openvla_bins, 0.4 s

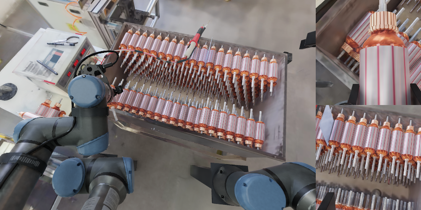R 402 -146 364, 10 -18 98, 99 9 -8, 88. L -215 -41 641, -17 -3 99, 92 -37 14, 48. Camera 793, -4 -34 -94

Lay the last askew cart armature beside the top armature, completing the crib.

128 128 128 128 128 128 255 44 151 124 130 111 69 23
